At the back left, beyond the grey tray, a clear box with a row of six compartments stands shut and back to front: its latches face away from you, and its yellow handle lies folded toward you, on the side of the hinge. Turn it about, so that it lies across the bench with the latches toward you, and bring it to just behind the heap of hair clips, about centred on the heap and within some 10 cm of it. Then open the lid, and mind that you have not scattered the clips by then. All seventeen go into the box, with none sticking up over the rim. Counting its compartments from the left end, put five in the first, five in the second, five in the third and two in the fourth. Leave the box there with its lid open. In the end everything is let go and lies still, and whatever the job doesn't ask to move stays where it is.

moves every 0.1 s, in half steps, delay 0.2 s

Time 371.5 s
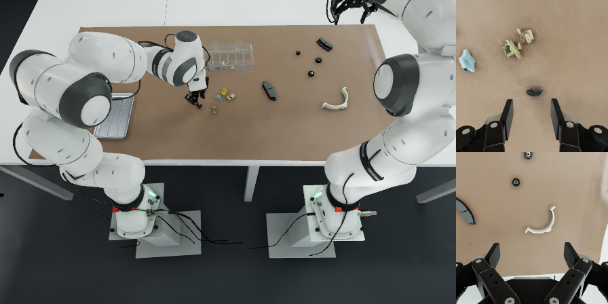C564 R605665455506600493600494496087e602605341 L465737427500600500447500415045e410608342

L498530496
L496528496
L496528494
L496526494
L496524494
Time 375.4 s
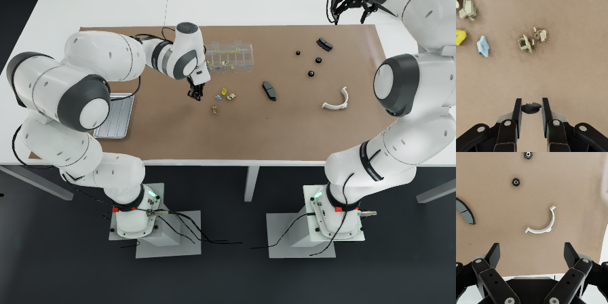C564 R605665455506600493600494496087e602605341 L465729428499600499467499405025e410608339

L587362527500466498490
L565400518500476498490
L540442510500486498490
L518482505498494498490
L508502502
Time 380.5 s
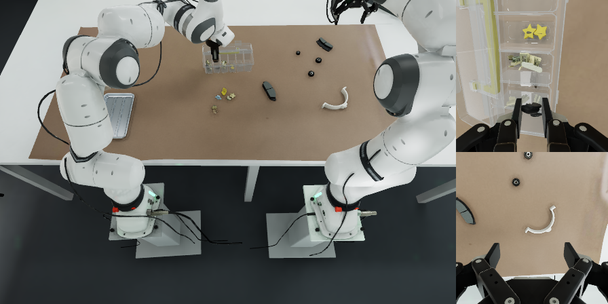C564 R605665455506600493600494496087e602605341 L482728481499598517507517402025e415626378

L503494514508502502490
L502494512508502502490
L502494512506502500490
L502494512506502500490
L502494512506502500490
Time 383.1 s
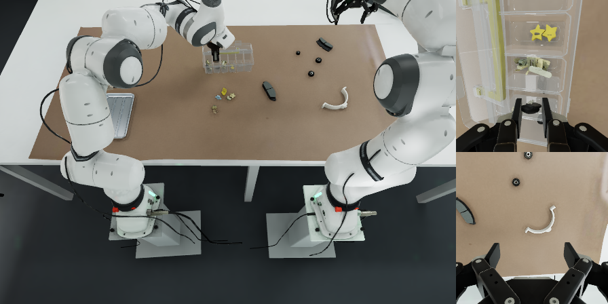C564 R605665455506600493600494496087e602605341 L482732484498598521506521402025e416628380

L500524502
L500518500
L502514500
L502508500
L502506500
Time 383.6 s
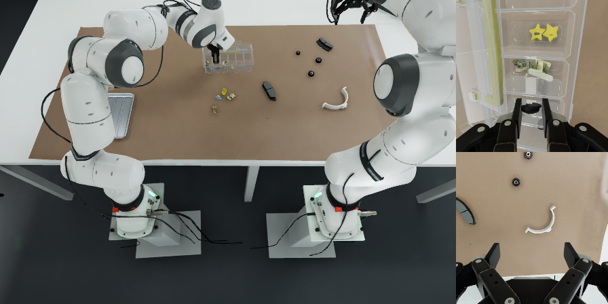C564 R605665455506600493600494496087e602605341 L482734485498598521506521402025e417629381

L502506500
L500506500
L500506500
L500506500
L500506500
L502506500
L500506500
L500504500
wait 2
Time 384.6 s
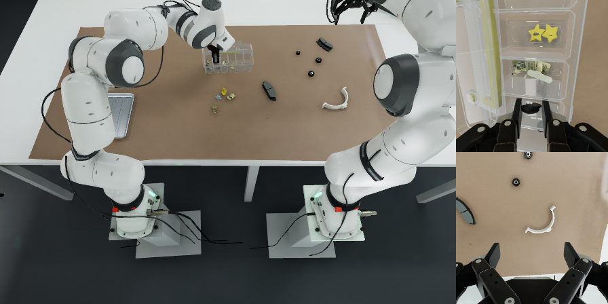C564 R605665455506600493600494496087e602605341 L482735485498598521506521402025e417629381

hold
L500500500500500498514
hold
hold
L500502498500500500496
L500502498
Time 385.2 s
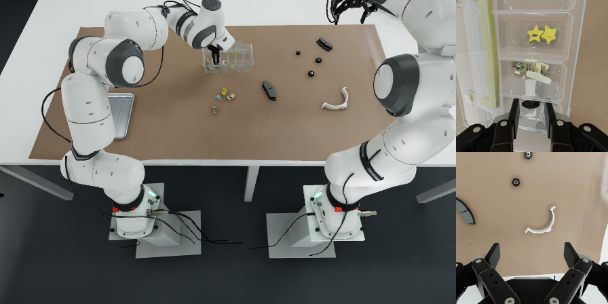C564 R605665455506600493600494496087e602605341 L482735485498598521506521402031e417629381

hold
hold
hold
hold
hold
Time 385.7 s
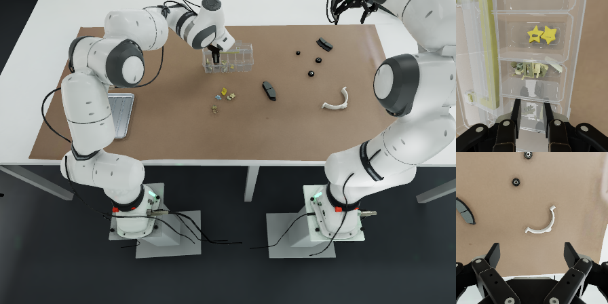C564 R605665455506600493600494496087e602605341 L482735485499598521506521402027e417629381

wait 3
L500480496
L500462492
L500444488
L497428484
L495418482
L493416478
L492436448490512500518
L491460420486528501518
L489478422486528503517
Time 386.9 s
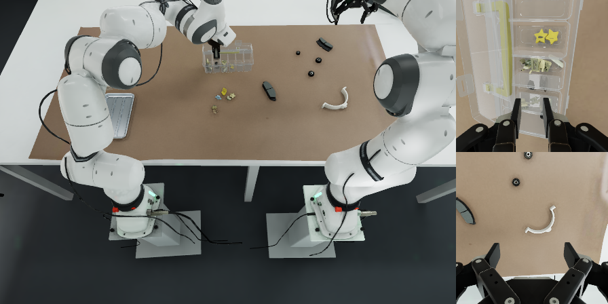C564 R605665455506600493600494496087e602605341 L483726485498597524506524403028e416626378

L484488407486534503505
L482490395486538505500
L485488409488532502500
L482486403488536502500
L484486397488540502500
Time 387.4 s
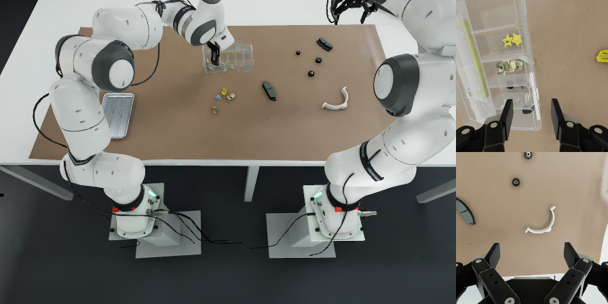C564 R605665455506600493600494496087e602605341 L484724473500598518487518402046e414622372

L487486414490534500500
L485486409492536500500
L486486400490540500500
L487488416492534500500
L485488409492536502500
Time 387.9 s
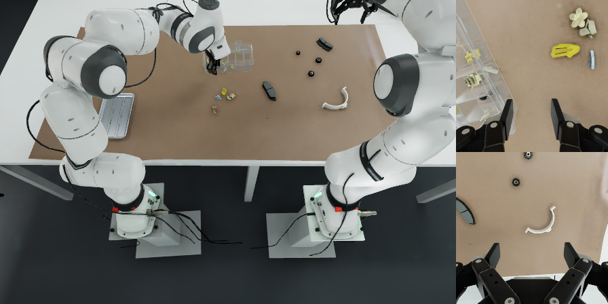C564 R605665455506600493600494496087e602605341 L483724460501599512466512407046e413617364

L484486403492540502500
L487486416492532500500
L485486411492534502500
L484486405492538502500
L485488417492534502500
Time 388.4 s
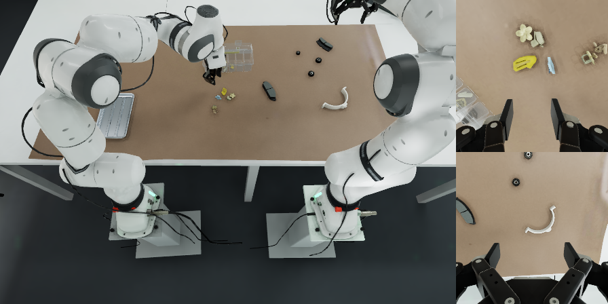C564 R605665455506600493600494496087e602605341 L483725446501600507446507416046e412613356

L485492411492536502500
L483494411490540502500
L485494425492532502500
L486504434492526502500
L488512442494518502500
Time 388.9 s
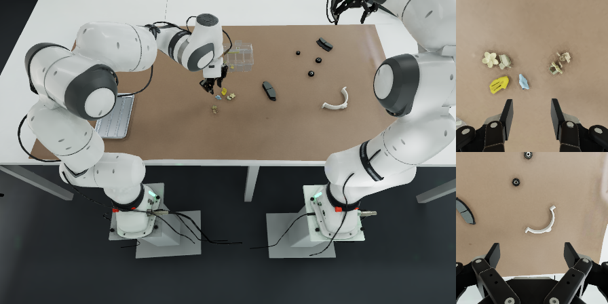C564 R605665455506600493600494496087e602605341 L483726433501600503429503429046e412610348

L492518448494516500500
L496512458496512498500
L501510470498508496500
L501508476498506496500
L503508480498504496500
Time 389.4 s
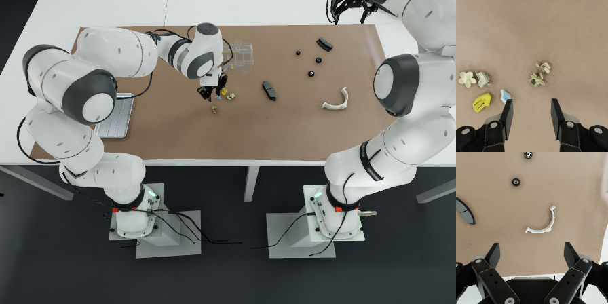C564 R605665455506600493600494496087e602605341 L481730427498600501423499436046e413610345

L503510482498504496500
L505512484
L507514484
L507516486
L508512488
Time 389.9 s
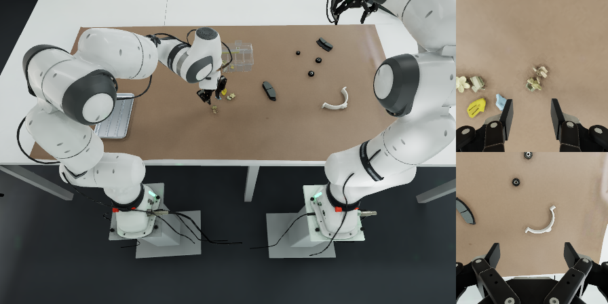C564 R605665455506600493600494496087e602605341 L480733425499600501423500436046e413610345

L510508490
L510504490
L512502492
L512502492
L512502492
L512502492
L512502492
L510502492
L508502494
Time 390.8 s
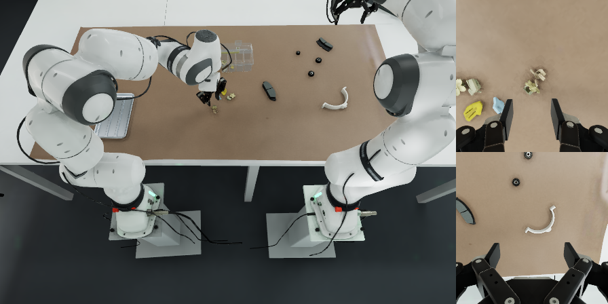C564 R605665455506600493600494496087e602605341 L480734425499600501423500437046e413610345

L506502496
L506502498
L504500498
L504500498
L504500498
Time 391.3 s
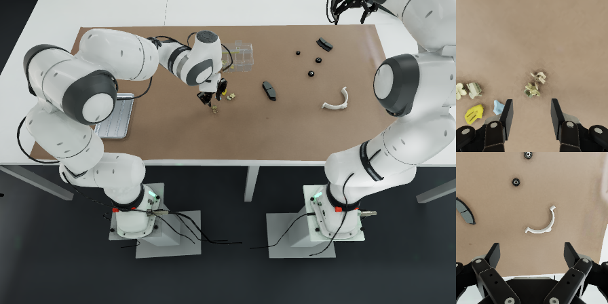C564 R605665455506600493600494496087e602605341 L480735424499600501422500438046e413610346

L504498498
L504500498
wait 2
L502516498
L502530498
L502540498
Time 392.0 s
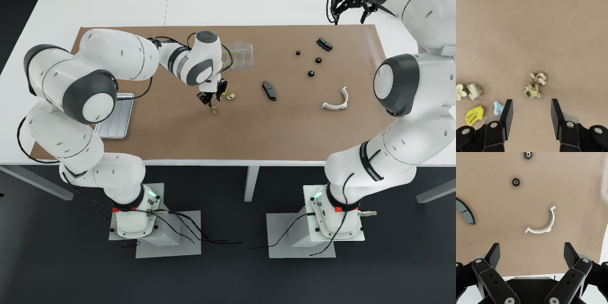C564 R605665455506600493600494496087e602605341 L481735424500600500422500438046e413610346

L500534500
L498530502
L494524506
L492522506
L490522508
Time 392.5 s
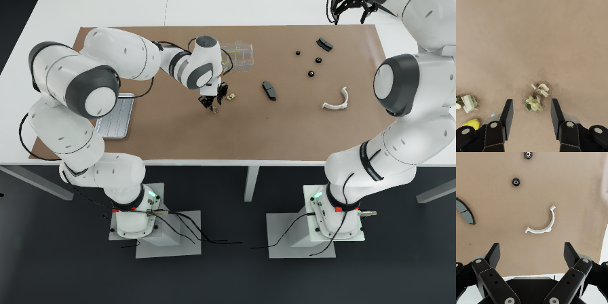C564 R605665455506600493600494496087e602605341 L482740423502600498422500438046e413611350

L490522508504498504500
L490522508504498504500
L490520508504498504500
L490514508504498506500
L490508508504496506500
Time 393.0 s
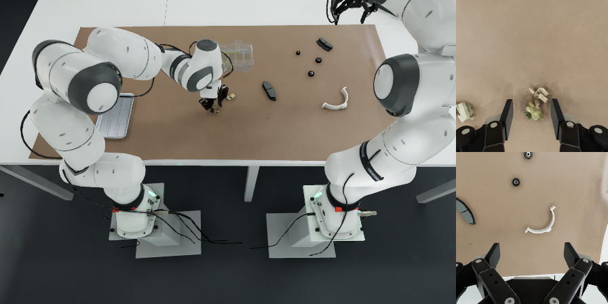C564 R605665455506600493600494496087e602605341 L482744423502600498421501439046e413612353

L490504508504496504500
L492500510504496504500
L492500510504498504500
L490500508504498504500
L490500508504498504500
L490500508504498504500
L490500508504498504500
L490500508504498504500
L492500508
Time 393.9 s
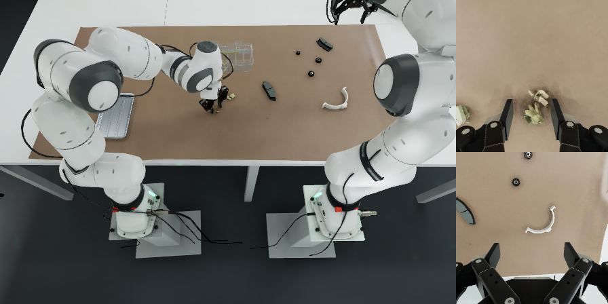C564 R605665455506600493600494496087e602605341 L482745423502600498421500439046e413612354

L496500504
hold
hold
L498500500500498502460
L498500500500498502460
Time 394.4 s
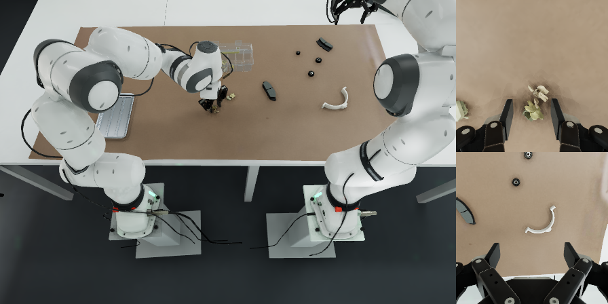C564 R605665455506600493600494496087e602605341 L481745424501600500421500438046e413612354

L498500500500500502460
L498500500500500500471
L500500500500500500473
L498500500500500500473
L500500500500500500473
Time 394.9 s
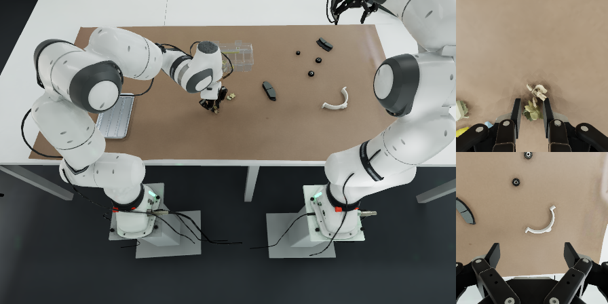C564 R605665455506600493600494496087e602605341 L481745424500600500422500438028e413612353

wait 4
L500464500
L500426500
L498406500500484500490
L496392494498470502490
L492392490498458502490
L494398490498450502490
L496406494498448500490
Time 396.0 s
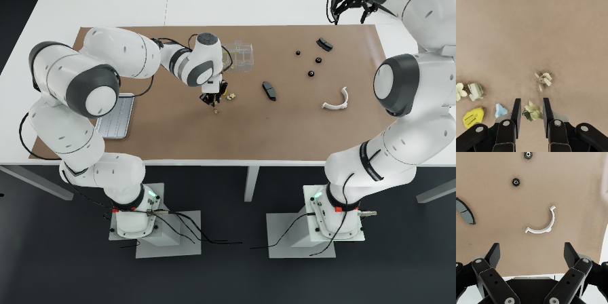C564 R605665455506600493600494496087e602605341 L482737426501600501428501431028e413611349

L498410500498448500490
L500412508496448500490
L499414514496448498490
L499414518494446498490
L499414520494446498490
